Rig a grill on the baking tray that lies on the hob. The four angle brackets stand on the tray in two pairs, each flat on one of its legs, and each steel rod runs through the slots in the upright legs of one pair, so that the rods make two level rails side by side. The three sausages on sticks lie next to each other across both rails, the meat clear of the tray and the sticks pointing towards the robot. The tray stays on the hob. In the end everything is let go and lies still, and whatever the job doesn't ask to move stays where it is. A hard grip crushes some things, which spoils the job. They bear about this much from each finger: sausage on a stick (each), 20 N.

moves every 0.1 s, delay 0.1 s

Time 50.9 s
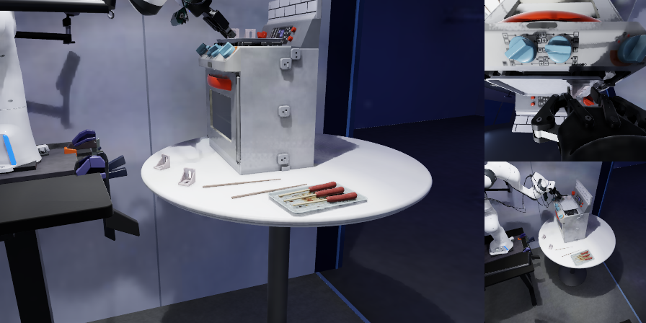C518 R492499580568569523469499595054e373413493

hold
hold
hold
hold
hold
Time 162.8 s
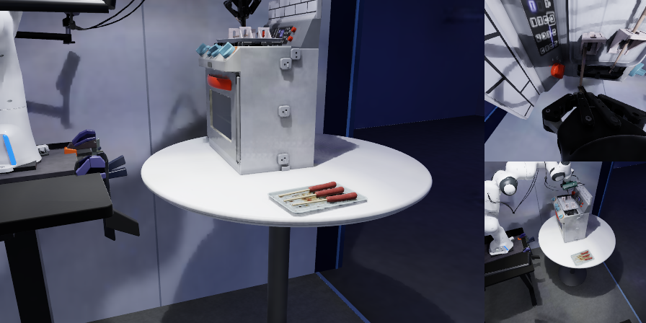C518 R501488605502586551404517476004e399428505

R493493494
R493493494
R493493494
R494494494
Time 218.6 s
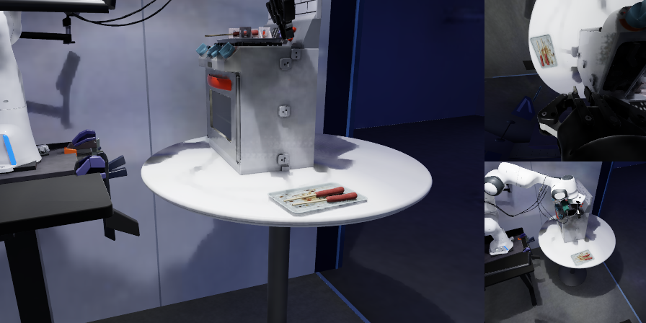C518 R531502507529595510473498596025e395421488

R521528471
R518522476
R520525476
R521527477
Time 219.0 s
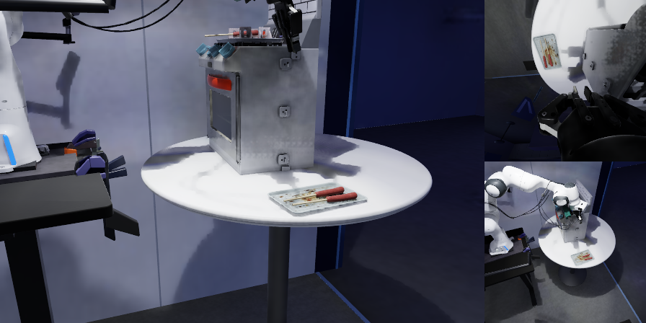C518 R535510499529595510473498596025e399424487

R522531475501499498500
R519524479
R520527479500499497500
R521529480500498497500
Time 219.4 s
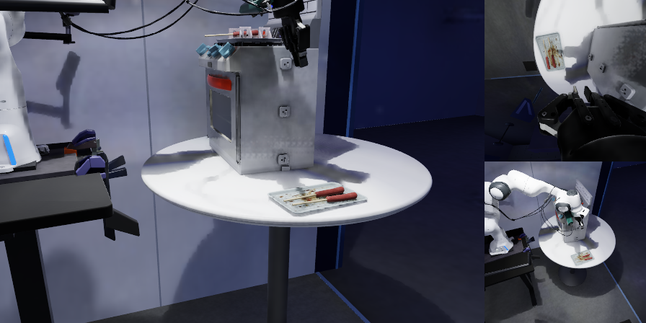C518 R539518493528595511472497596025e405428486

R522533479500498497500
R519527483500499497500
R520529483500499497500
R521531484501498497500
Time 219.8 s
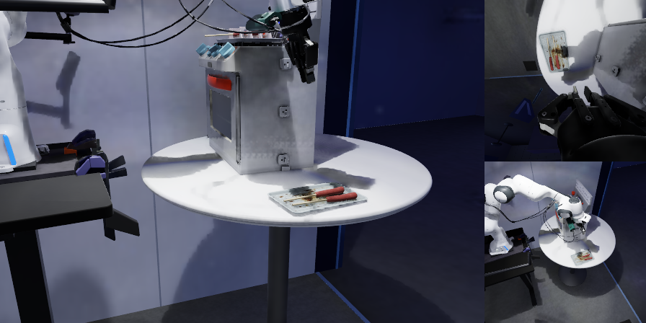C518 R543528487528595511471498596025e410433485

R522535482501498496500
R519528485501498496500
R519531485500498496500
R520533486500498497500
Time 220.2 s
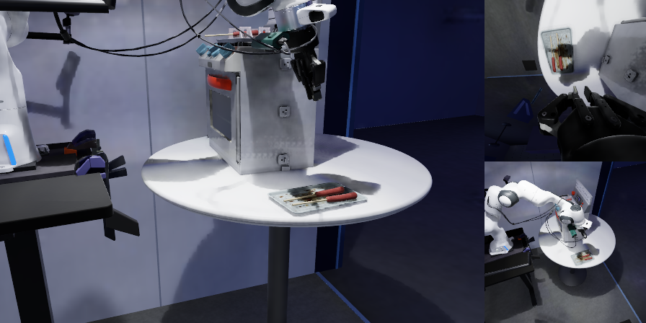C518 R546538482529595512469497595025e416439483

R521537486500498497500
R519530489500499497500
R519532489500498496500
R519534489500498496500
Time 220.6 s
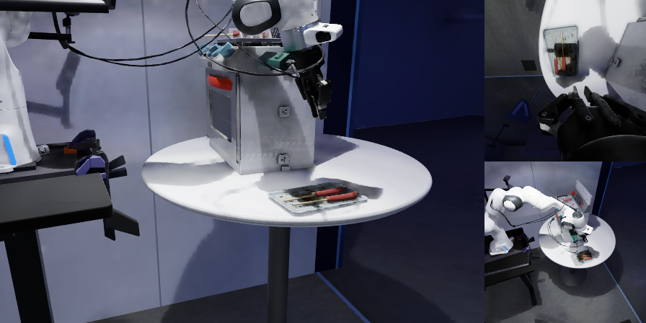C518 R549548479528595513468497595025e420444481

R520539488500497496500
R518531490499498496500
R518534490499498496500
R518536492499498495500
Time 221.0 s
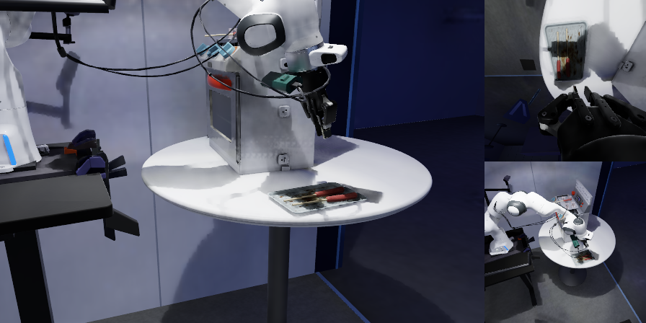C518 R552560475528595513465497594025e425453479

R519540492500497495500
R517530494500498496500
R516529494499498496500
R515526495499498496500
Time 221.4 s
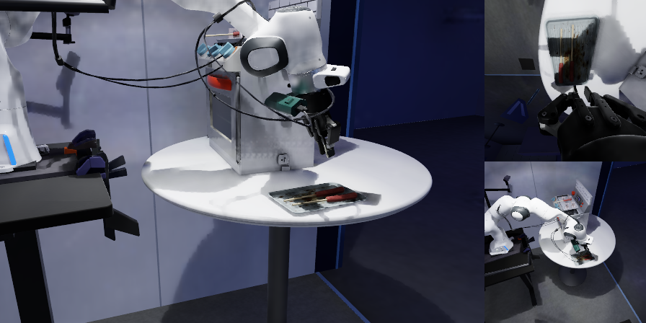C518 R554571473529595514463498593025e429460477

R514524497499497496500
R512518498499498496500
R511516498499498496500
R510513499499499496500
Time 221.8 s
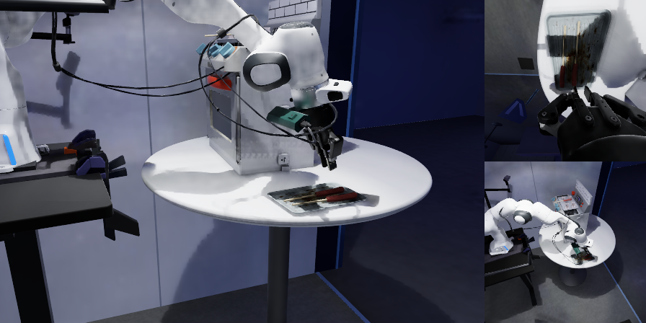C518 R555578473529595514462498592025e431466477

R510511499499499496500
R509510499499499496500
R508507499499499496500
R508506499500499496500
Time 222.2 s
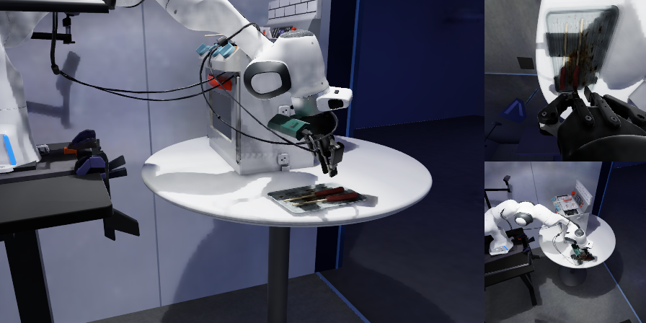C518 R556582473530595514461499592025e432469476

R508506500500499496500
R507507500500500497500
R507506500499500497500
R507504500499500497500
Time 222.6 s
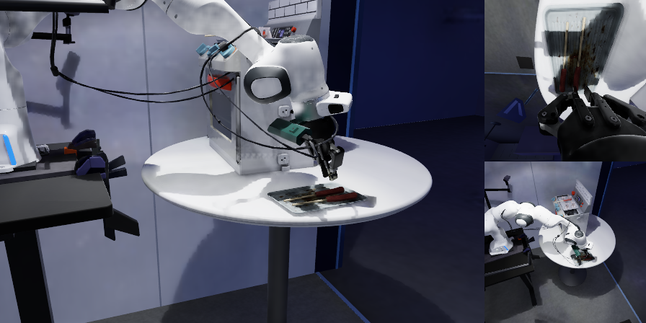C518 R556584473530594515461498592025e432471476

R507502500499500497500
R507500500499500497500
R507499500499500497500
R507498500499500497500
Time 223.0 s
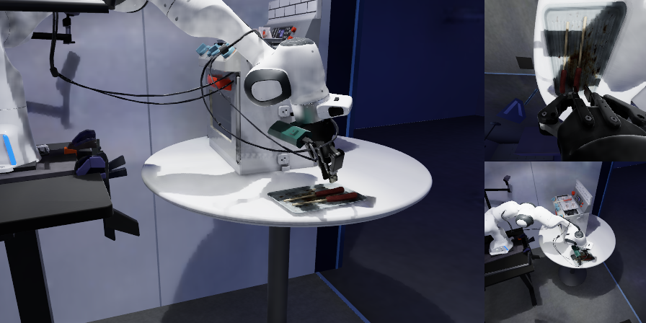C518 R556585473530594515461498592025e433472476

R506498500499500497500
R505499500499500497500
R503500501
R501500502
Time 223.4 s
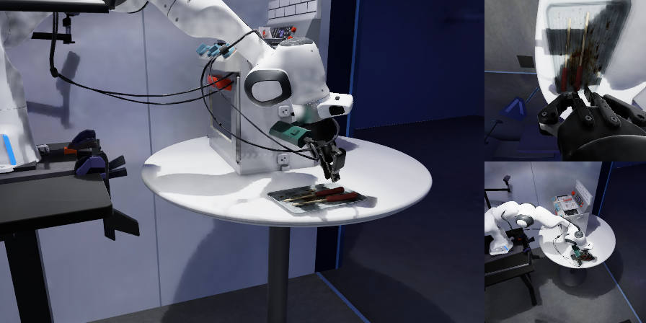C518 R557584472532594514461499592025e433472476

R500500502
hold
hold
R499500498
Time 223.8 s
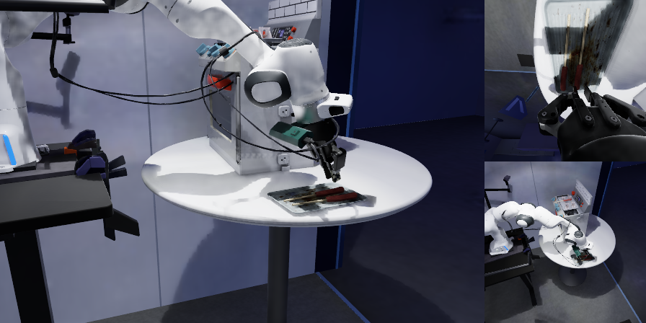C518 R558584473533593514461500592025e433472476

R499500498
R499500498
R499500498
hold
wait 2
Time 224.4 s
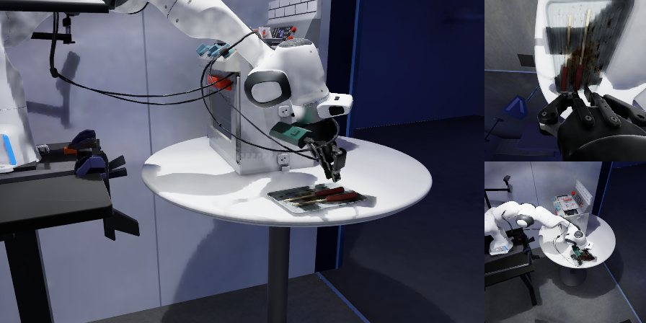C518 R558584472533593514461500592025e433472476

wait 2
R499506501
R498513501
R498518500
R500521500
R502519500
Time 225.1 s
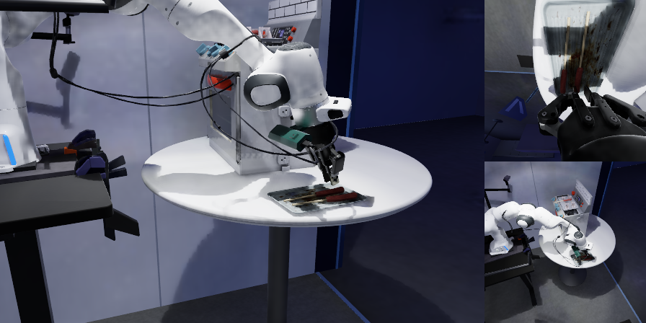C518 R556588473532594514461500592025e433474476

R504516500
R506511500
R507508501
R507505501
